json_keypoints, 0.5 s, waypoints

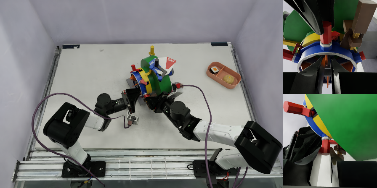R 282 -7 174, 84 53 -13, 32 -66 -68, 15. L 326 39 164, 33 -94 1, 0 -1 -100, 12. Camera -165 18 971, 51 2 -86, -1 -100 -2
{"right": {"points": [181.4, -70.7, 189.3, 276.0, 5.1, 185.7, 287.3, -18.3, 161.9]}, "left": {"points": [286.0, 152.1, 163.1, 326.2, 38.8, 148.6, 326.2, 39.2, 180.1]}}

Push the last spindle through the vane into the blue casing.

{"right": {"points": [181.4, -70.7, 189.3, 278.4, 0.0, 180.6, 284.8, -13.2, 167.1]}, "left": {"points": [285.5, 152.4, 162.7, 325.5, 39.1, 140.5, 325.5, 39.6, 187.1]}}
